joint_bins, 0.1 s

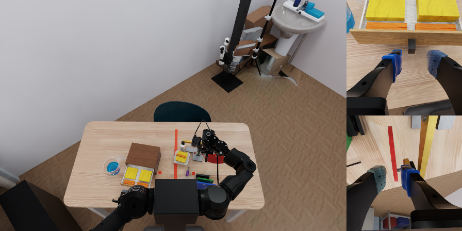R joints 76 47 -77 90 64 37 -87, 317 -182 231, 10 -22 -97, 97 -19 14, 21. L joints 51 -47 13 93 -38 5 -33, 121 232 106, 84 -15 -52, -17 -99 1, 33. Camera -180 -2 1279, 57 1 -82, 1 -100 -1

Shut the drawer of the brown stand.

128 128 128 128 128 128 128 58 126 129 129 125 129 127 126 87
